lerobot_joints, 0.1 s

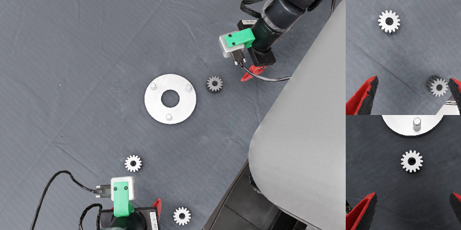R joints 14 116 -24 -39 -70 45, 230 -196 117, 15 38 -91, 76 -63 -13, 74. L joints -20 116 -29 27 66 -38, 247 199 128, 7 -37 -93, -78 -60 19, 74. Camera 221 111 784, 11 -17 -98, -84 -54 0
{"right_j1.pos": 14.2, "right_j2.pos": 116.0, "right_j3.pos": -23.8, "right_j4.pos": -39.3, "right_j5.pos": -69.5, "right_j6.pos": 44.7, "right_grip.pos": 81, "left_j1.pos": -19.6, "left_j2.pos": 116.3, "left_j3.pos": -29.3, "left_j4.pos": 27.0, "left_j5.pos": 66.5, "left_j6.pos": -38.2, "left_grip.pos": 82}

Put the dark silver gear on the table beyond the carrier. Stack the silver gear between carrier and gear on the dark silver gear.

{"right_j1.pos": 6.5, "right_j2.pos": 115.2, "right_j3.pos": -28.9, "right_j4.pos": -47.5, "right_j5.pos": -57.8, "right_j6.pos": 29.6, "right_grip.pos": 74, "left_j1.pos": -13.4, "left_j2.pos": 116.3, "left_j3.pos": -37.5, "left_j4.pos": 32.4, "left_j5.pos": 52.9, "left_j6.pos": -18.2, "left_grip.pos": 73}
